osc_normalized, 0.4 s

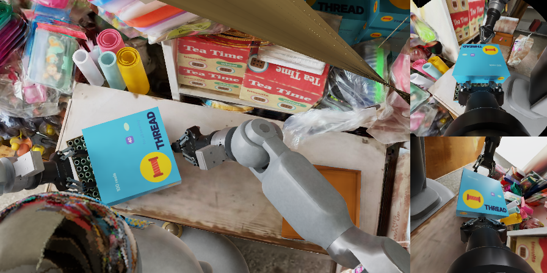R 326 16 104, 4 66 -75, 82 41 40, 1. L 240 185 106, 30 -56 -77, -88 -47 0, 71. Camera 80 -115 1334, 23 4 -97, 18 -98 0

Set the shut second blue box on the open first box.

[-0.008, 0.289, -0.006, 0.002, -0.005, 0.088, 0.96, -0.051, 0.272, -0.004, 0.004, 0.004, 0.083, -0.39]
